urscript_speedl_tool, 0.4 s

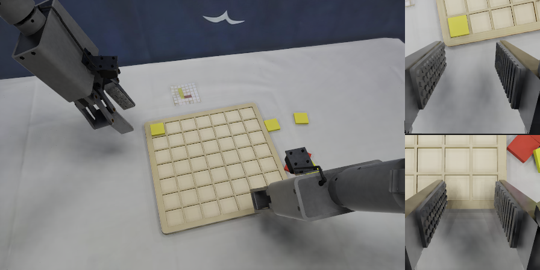R 116 479 230, -11 90 41, 97 2 23, 41. L -134 439 357, 37 93 4, 5 2 -100, 41. Camera 519, 0 81 58, 100 1 0

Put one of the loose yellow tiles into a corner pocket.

speedl(in_tool([0.000, 0.000, 0.000, 0.00, 0.00, 0.00]), a=5) # right
rq_move(118) # right
speedl(in_tool([-0.184, 0.050, -0.118, 0.06, -0.02, -0.07]), a=5) # left
rq_move(118) # left
